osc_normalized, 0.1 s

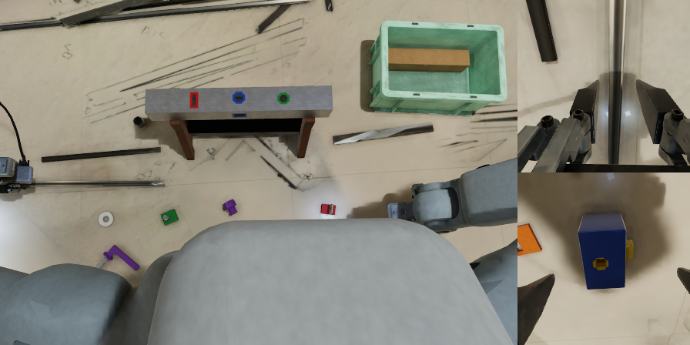R 158 -399 105, 2 -24 -97, 100 3 1, 101. L 271 676 62, 0 0 -100, -100 0 0, 31. Camera 101 26 1196, 16 0 -99, -2 -100 0

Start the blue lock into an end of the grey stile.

[-0.012, 0.006, -0.009, 0.001, -0.005, -0.010, -1.00, 0.000, 0.000, 0.000, 0.000, 0.000, 0.000, 0.37]
